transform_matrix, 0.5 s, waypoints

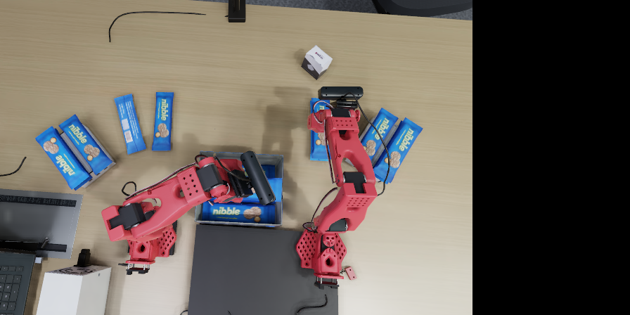R 265 -184 41, 22 0 -97, -1 100 0, 49. L 95 -2 137, 14 -25 -96, 99 0 14, 35. Camera 3 -3 700, 25 2 -97, 7 -100 0
right matrix: -0.974 -0.012 0.225 0.265 -0.011 1.000 0.004 -0.184 -0.225 0.002 -0.974 0.041; gripper: 0.049
left matrix: 0.033 0.989 0.141 0.095 0.967 0.004 -0.254 -0.002 -0.252 0.145 -0.957 0.137; gripper: 0.035

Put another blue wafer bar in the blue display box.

right matrix: -0.975 -0.009 0.220 0.265 -0.008 1.000 0.004 -0.184 -0.220 0.002 -0.975 0.027; gripper: 0.042
left matrix: 0.021 0.993 0.120 0.093 0.977 0.005 -0.213 0.000 -0.212 0.122 -0.970 0.077; gripper: 0.029
